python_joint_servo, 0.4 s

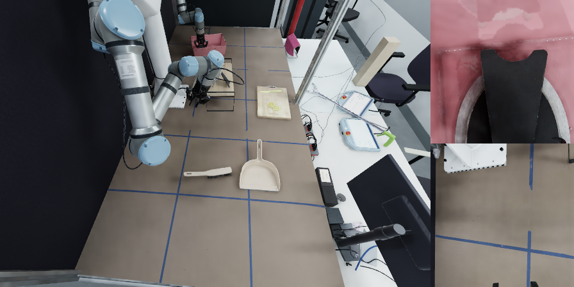R joints 47 -78 137 -138 138 -54, 258 -368 276, -43 -2 -90, 90 3 -43, 36. L joints -15 -54 -107 -150 -100 -177, 176 648 28, -1 8 -100, 99 14 0, 40. Camera 438 -1128 1014, -4 56 -83, 100 7 -1
right.servo_j([0.819, -1.366, 2.394, -2.413, 2.404, -0.943])
right.gripper.move(0.036)
left.servo_j([-0.261, -0.939, -1.868, -2.613, -1.739, -3.095])
left.gripper.move(0.040)

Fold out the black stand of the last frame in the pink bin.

left.servo_j([-0.258, -1.003, -2.010, -2.165, -1.727, -3.057])
left.gripper.move(0.001)
